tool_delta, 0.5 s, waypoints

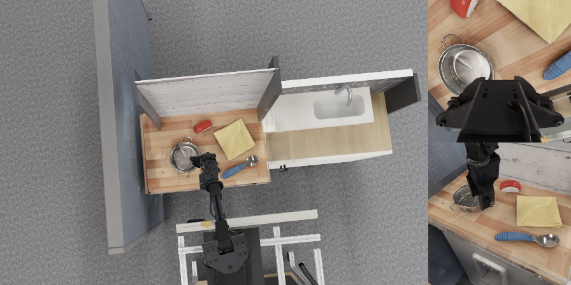R -40 1229 69, -15 99 7, 90 16 -40, 37. Camera 1293, 0 99 11, 100 0 0

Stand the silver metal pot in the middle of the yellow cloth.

R500493516501499493501
